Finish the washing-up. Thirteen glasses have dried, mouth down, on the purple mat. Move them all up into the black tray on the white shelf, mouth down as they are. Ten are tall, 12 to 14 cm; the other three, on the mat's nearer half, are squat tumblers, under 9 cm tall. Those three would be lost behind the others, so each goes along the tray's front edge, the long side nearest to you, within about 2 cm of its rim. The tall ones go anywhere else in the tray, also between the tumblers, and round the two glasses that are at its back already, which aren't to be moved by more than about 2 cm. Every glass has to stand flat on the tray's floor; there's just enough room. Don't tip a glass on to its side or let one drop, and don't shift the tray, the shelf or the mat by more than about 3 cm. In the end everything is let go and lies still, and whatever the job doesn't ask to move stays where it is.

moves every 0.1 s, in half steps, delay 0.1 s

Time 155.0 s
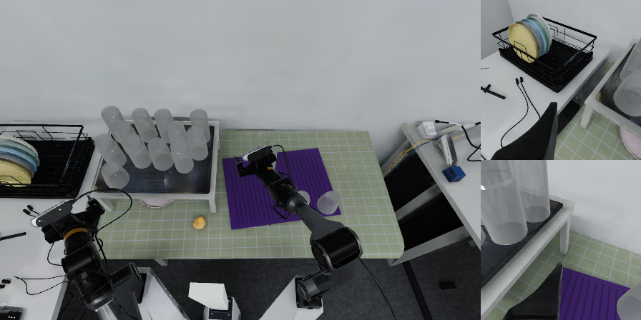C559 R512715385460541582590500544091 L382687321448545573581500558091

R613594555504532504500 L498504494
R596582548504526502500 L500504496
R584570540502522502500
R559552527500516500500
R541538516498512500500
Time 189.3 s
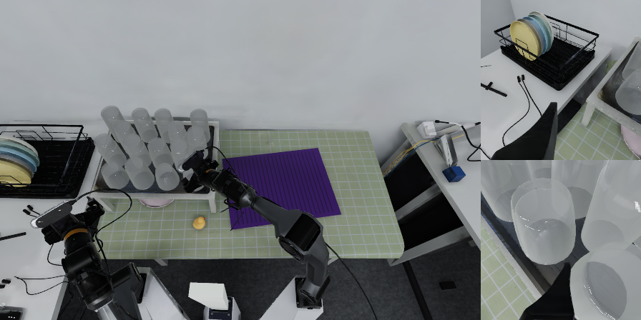C559 R459715365444566550567500574078 L381688321447546572581500559091

R550442456511496512500
R562424445517494519500
R565408441521492525500
R565400441523492529500
R552408452519494523506
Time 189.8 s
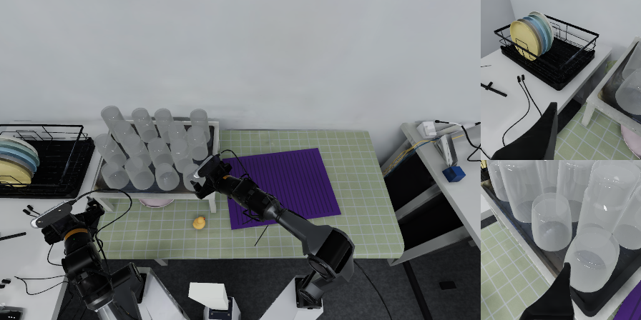C559 R471700355436555554564500576078 L381688321447546572581500559091

R540420462513496515506
R523446479506498508509
R512468489502500502507
R504488496
R502494498
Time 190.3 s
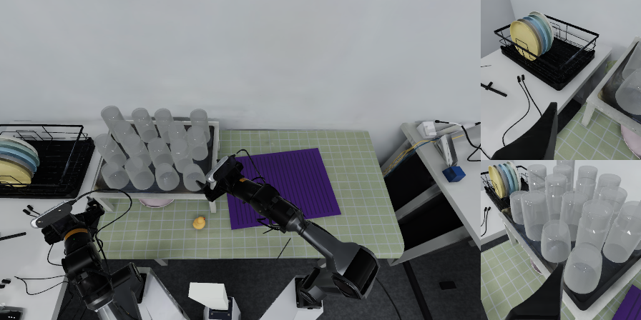C559 R477686349430544556563500578090 L381688321447546572581500559091

hold
hold
hold
hold
hold
hold
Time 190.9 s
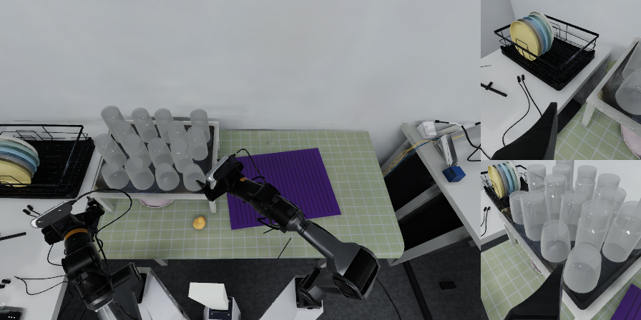C559 R477685349430544556563500578090 L381688321447546572581500559091

hold
hold
hold
hold
hold
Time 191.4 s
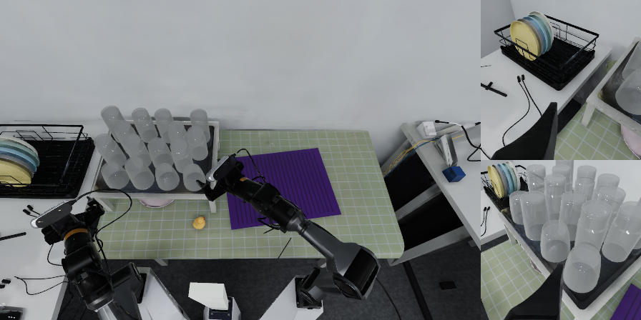C559 R477685349430544557563500578090 L381688321447546572581500559091

hold
hold
hold
hold
hold
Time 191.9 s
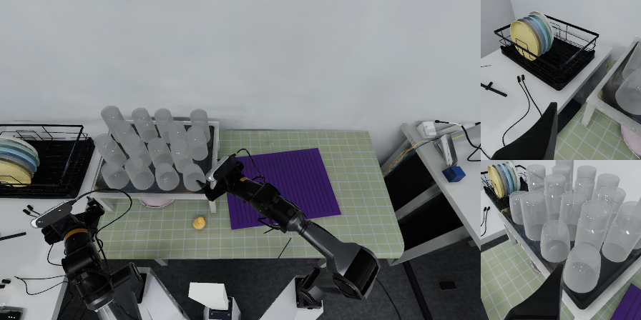C559 R477685349430544557563500578090 L381688321447546572581500559091

hold
hold
hold
hold
hold
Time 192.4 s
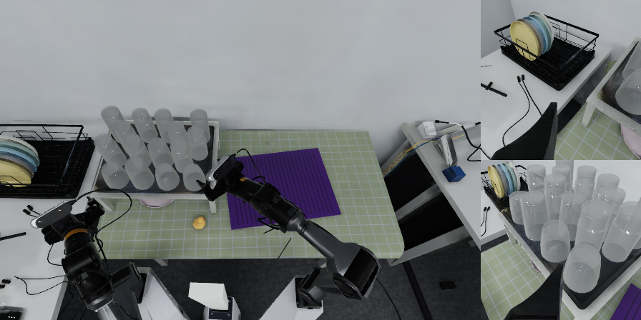C559 R477685349430544557563500578090 L381688321447546572581500559091

done
